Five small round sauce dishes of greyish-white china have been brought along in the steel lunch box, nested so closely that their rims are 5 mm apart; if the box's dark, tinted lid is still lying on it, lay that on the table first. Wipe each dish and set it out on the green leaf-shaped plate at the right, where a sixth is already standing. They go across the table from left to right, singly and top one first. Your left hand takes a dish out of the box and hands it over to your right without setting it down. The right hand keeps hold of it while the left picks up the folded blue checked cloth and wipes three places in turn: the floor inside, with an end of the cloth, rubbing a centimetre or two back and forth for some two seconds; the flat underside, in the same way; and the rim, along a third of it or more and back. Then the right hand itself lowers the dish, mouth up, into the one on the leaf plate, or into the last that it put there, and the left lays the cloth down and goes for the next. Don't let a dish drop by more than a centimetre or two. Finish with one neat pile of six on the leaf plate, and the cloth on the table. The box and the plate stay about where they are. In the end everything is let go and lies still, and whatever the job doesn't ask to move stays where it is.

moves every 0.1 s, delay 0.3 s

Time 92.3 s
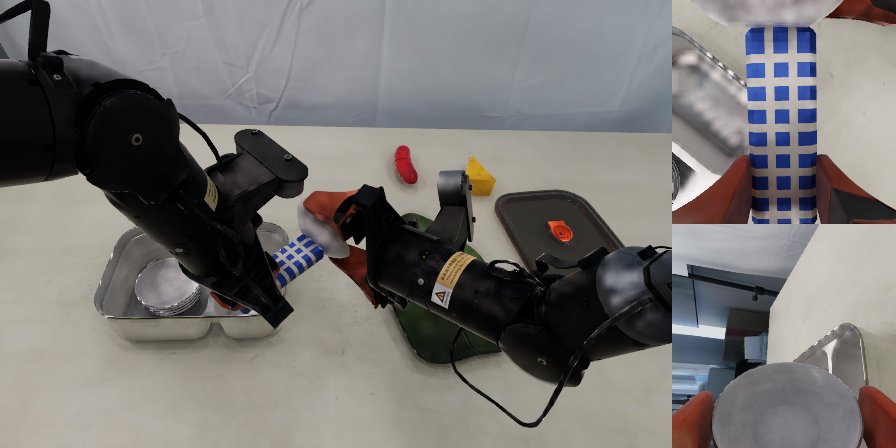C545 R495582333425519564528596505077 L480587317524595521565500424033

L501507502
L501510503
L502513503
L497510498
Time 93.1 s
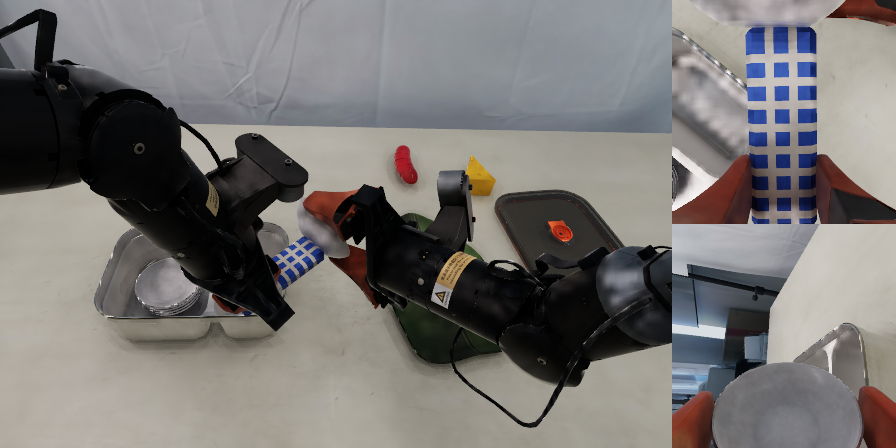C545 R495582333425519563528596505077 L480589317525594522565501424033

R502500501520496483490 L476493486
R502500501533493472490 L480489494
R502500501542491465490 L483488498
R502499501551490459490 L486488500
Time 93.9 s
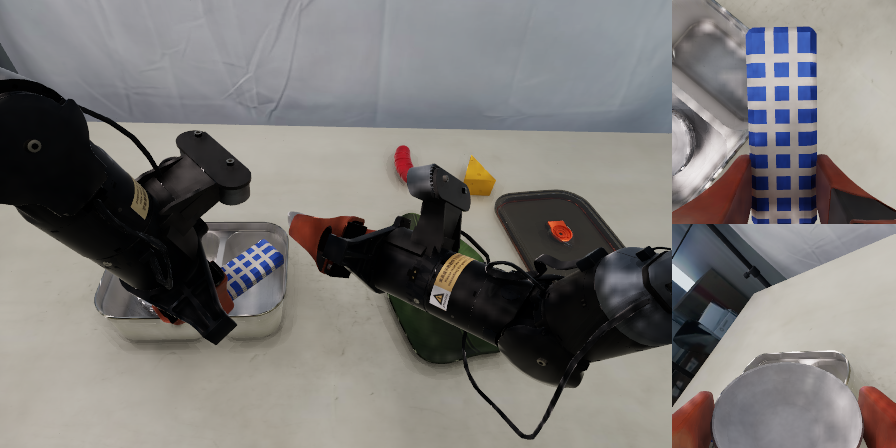C545 R495582333424520562560559554077 L470584313525594523565501424033

R503499503537493470490 L499498500498501501490
R503499503524496481490 L503500502497501502490
R503499503514498489490 L506503504496500502490
R503499503505500496490 L507506506496500503490
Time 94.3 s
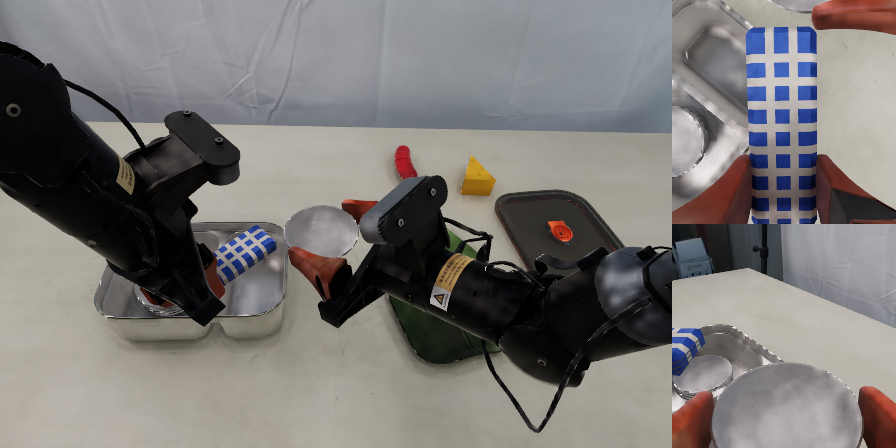C545 R495582332424520562562491578077 L469581314525594523565501424033

R503499503 L507506506496500504490
R503499503 L505505504496500503490
R504499503 L503505502497500503490
R503499503 L500504500497500502490
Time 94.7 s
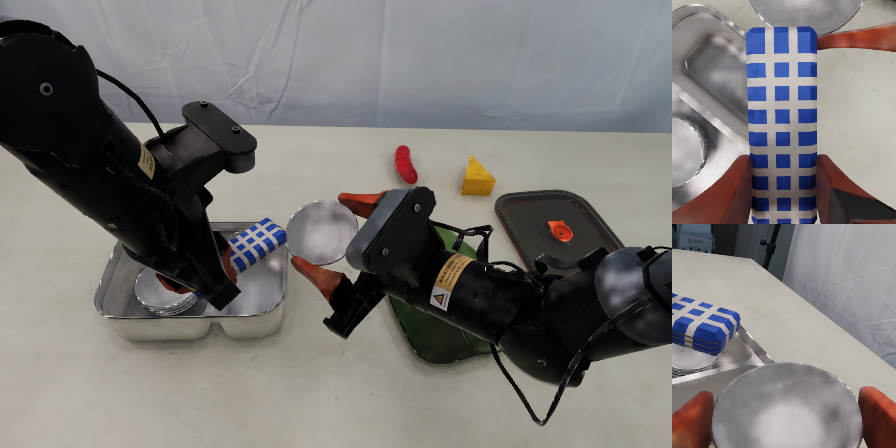C545 R495582332424520562556470577077 L472581316524595521565501424033

R502499502 L498504498
L497503497
L497503497
L497503498
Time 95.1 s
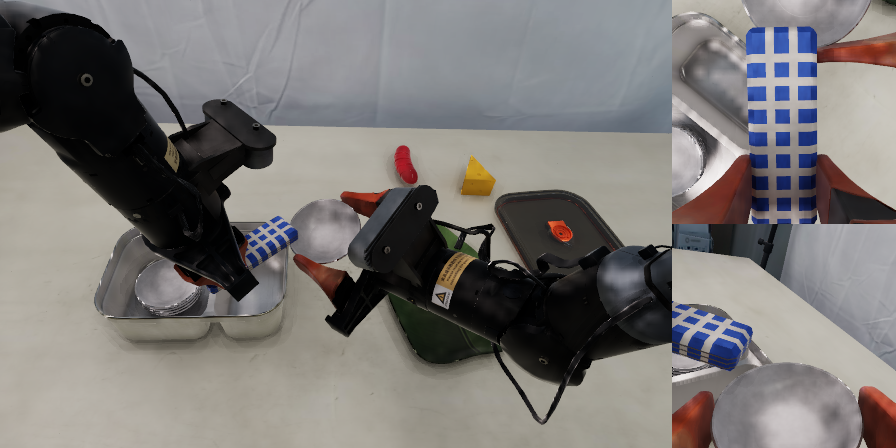C545 R495582333425520563556470577077 L474581318522595520565500424033

L497503498
L497502498
L497501499
L498501499
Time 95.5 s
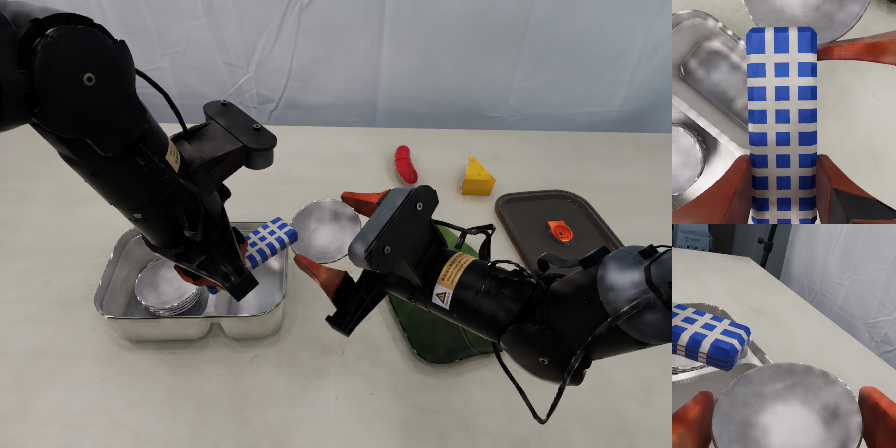C545 R495582333425521563556470577077 L474582318522596519565500424033

hold
hold
L501504501500499501490
L502508502
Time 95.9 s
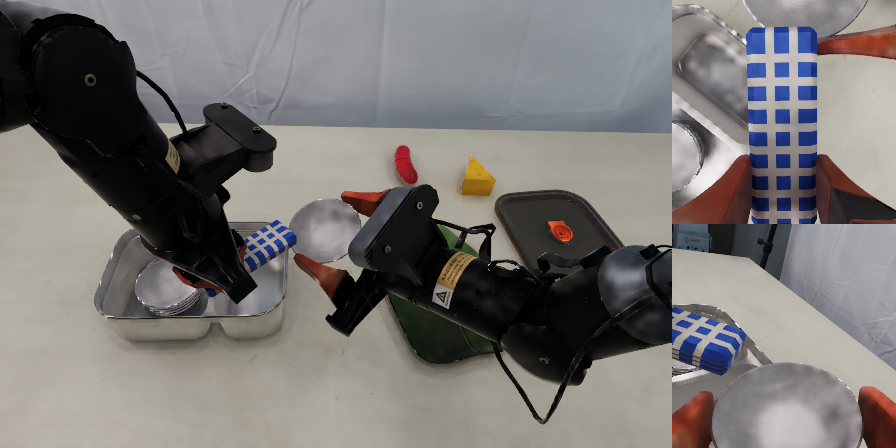C545 R495582333425520563557470577077 L473582317521596518565500424033

L503511504500497501490
L505513504501497501490
L506509506
L505505507
L507500511
L510496516
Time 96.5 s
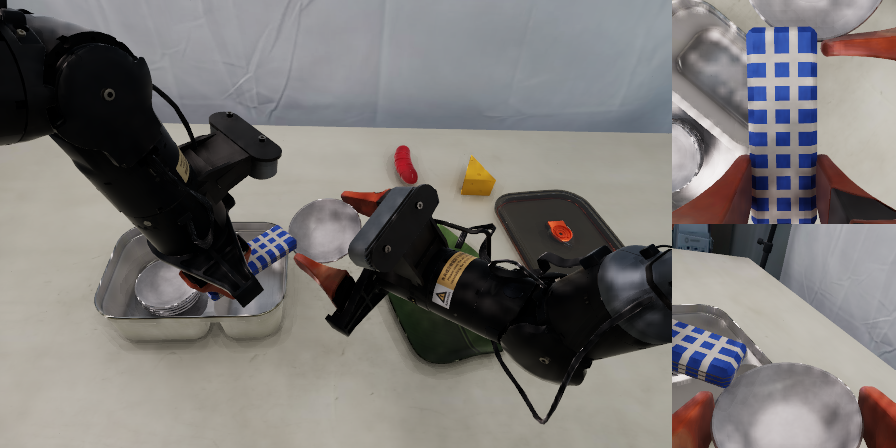C545 R495582333425521563557471577077 L474585318519597518567501425033

R499497499 L514493521
R498498499 L515492523
R498498499 L517492522
R498498499 L517492521
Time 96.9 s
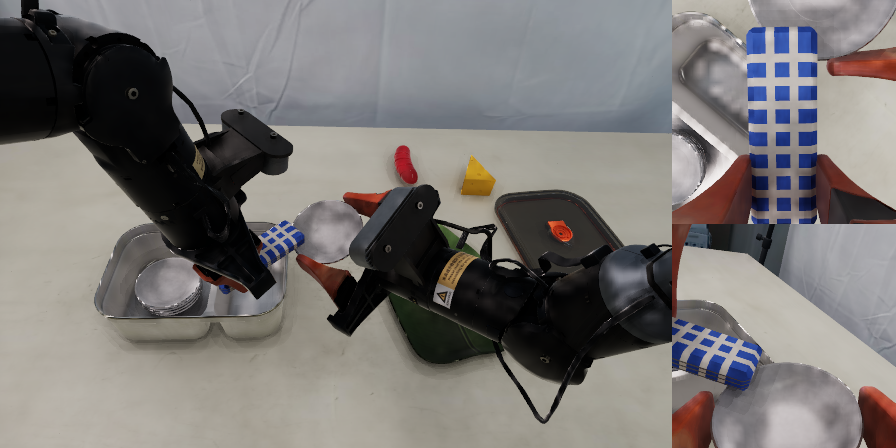C545 R496583333426522563557471577077 L476585322519596519567501426033

R498498499 L517493519
R499498499 L515495517
L511497512
L508499508
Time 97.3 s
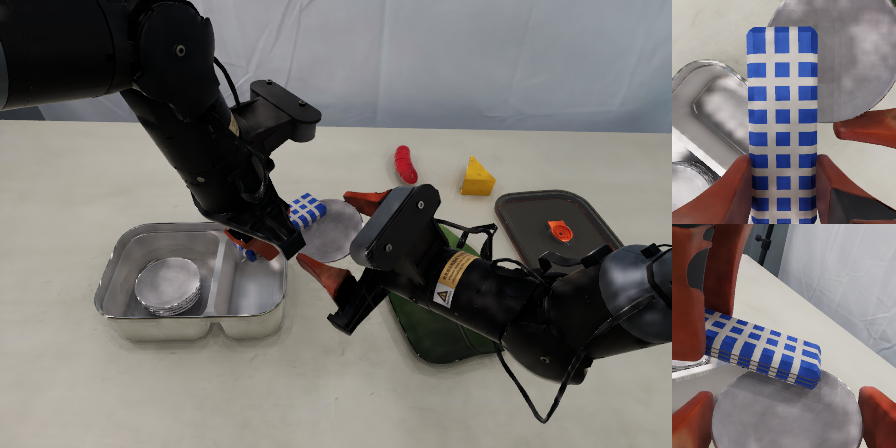C545 R496583333426521563557471577077 L482582329519596519567502425033

L503501501
L500503497
L494506490
L488508485
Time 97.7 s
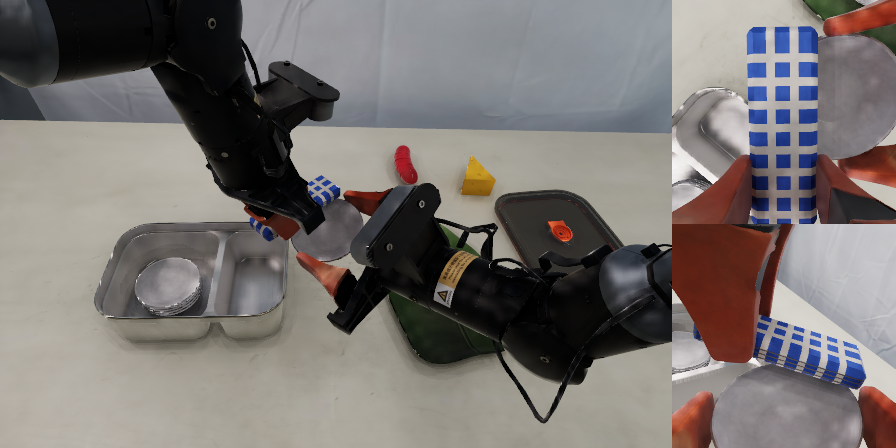C545 R496582334426521564557471577077 L485580333519596520567502426033

L483511479
L480514475
R502500502 L480515473
R501500502 L481514472
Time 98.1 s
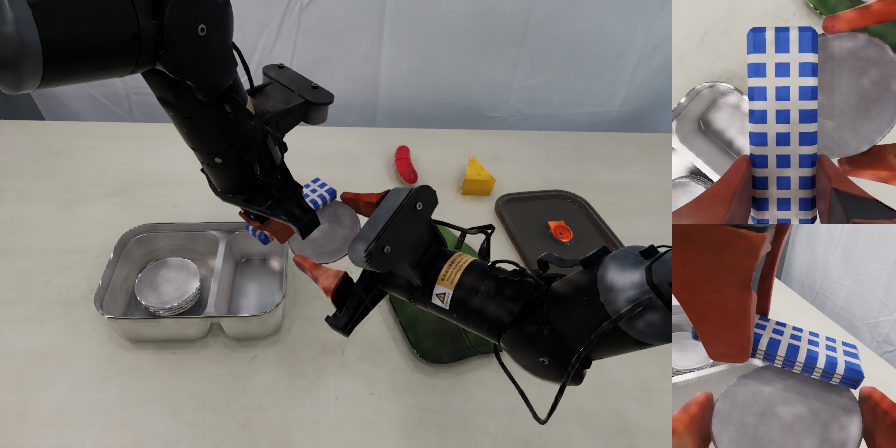C545 R495582333425521563556471577077 L483581331520596520567502426033

R501500502 L484512474
L487510476
L488507480
L489504482
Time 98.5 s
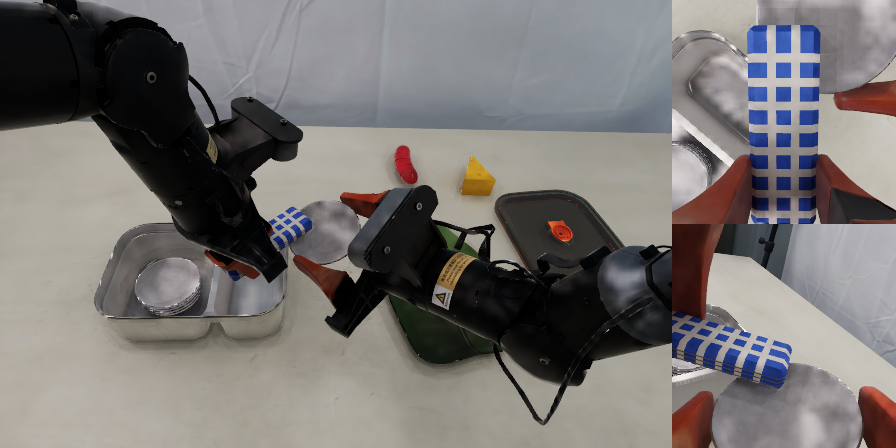C545 R495582333425521563556471577077 L476585323519596519568502426033

R502501501 L488501482
R503503500 L487497483
R513505502496502499490 L486497481
R522508502494503499490 L486499479501500499490
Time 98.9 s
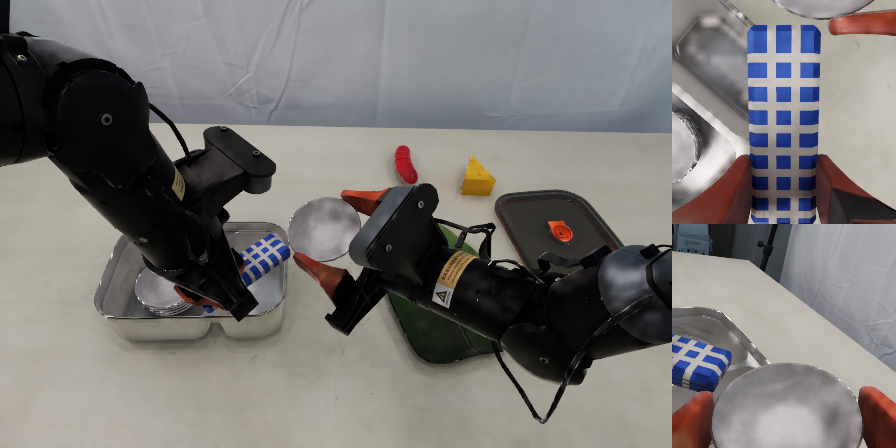C545 R495582333425519563557471577077 L471587316517597518568501426033

R538513503489504499490 L487509476500500499490
R548519502485504498490 L488517475499500500490
R557522503482505498490 L489527474
R562525503480506499490 L491533473
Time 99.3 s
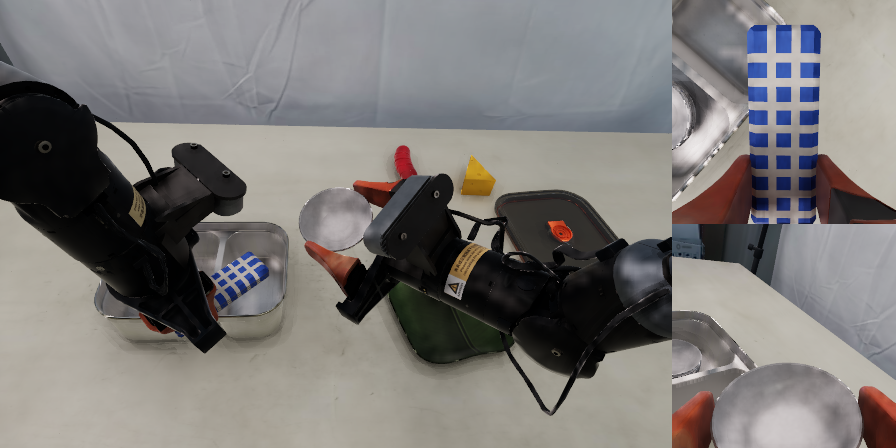C545 R500580335426518565560472575077 L466587309517597518567502426033

R563532502479506499490 L492536475501500499490
R563537501479506499490 L492537478501499499490
R555543500481505499490 L495534485
R549549499482504499490 L498531490
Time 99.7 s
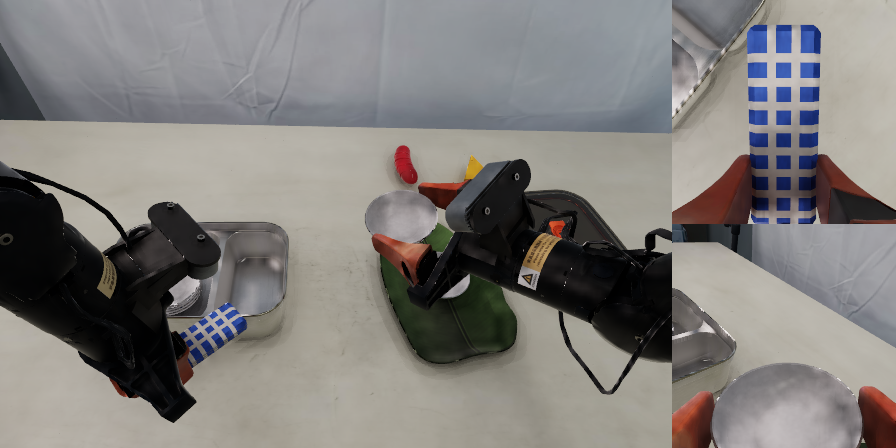C545 R519583339431527567565484574077 L461596300516598515567501426033

R534546498486503499490 L501523496
R524540499490502500490 L502517499
R511531498494501500490 L502509501
R504524497496500499490 L502505501
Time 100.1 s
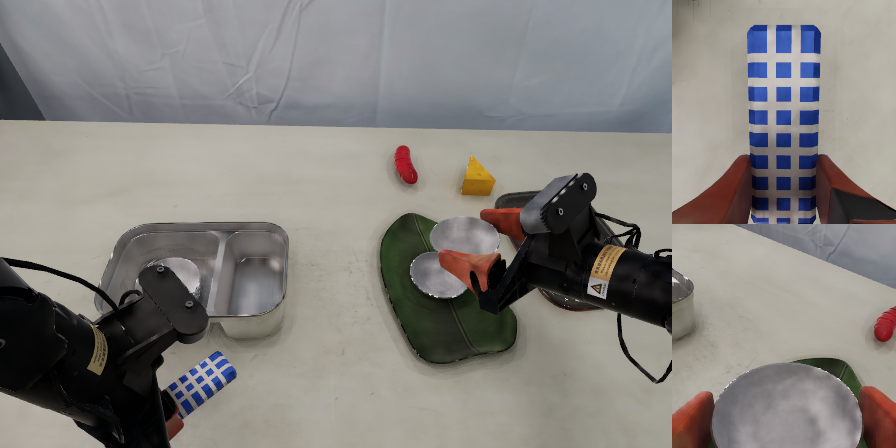C545 R537594340435538566570497571077 L459607294516598515567501426033

R500516497 L501503500
R500511497 L501502500
R501509497 L501502499
R501509498 L501502499
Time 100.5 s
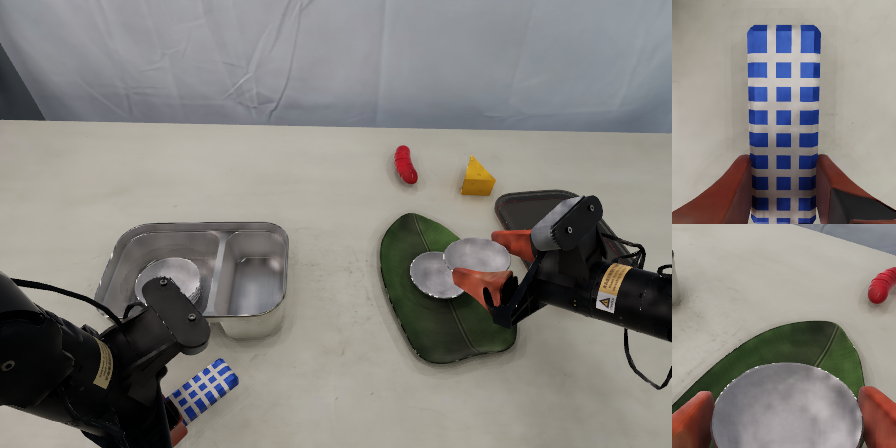C545 R541601340436541565571501570077 L459610294516597517567501426033

R501509498 L501502500
R501509498
R501507498
R501505498
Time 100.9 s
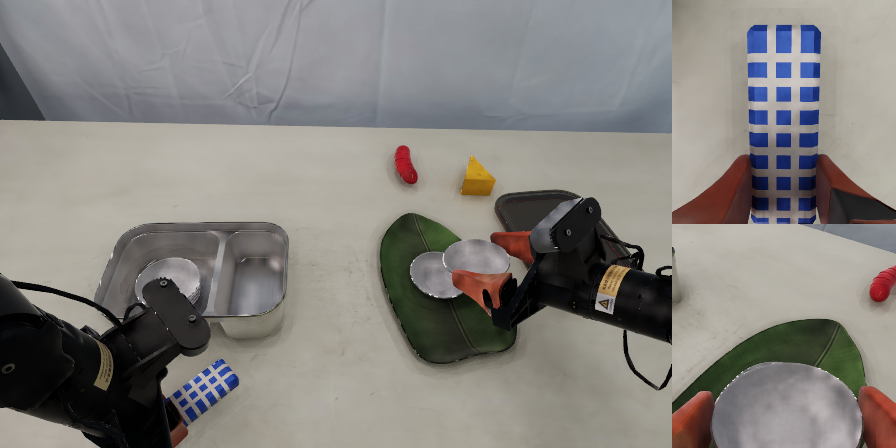C545 R541602340435541564571501570077 L459610294516597517567501426033

R501504499
R501504499
R500503499
hold
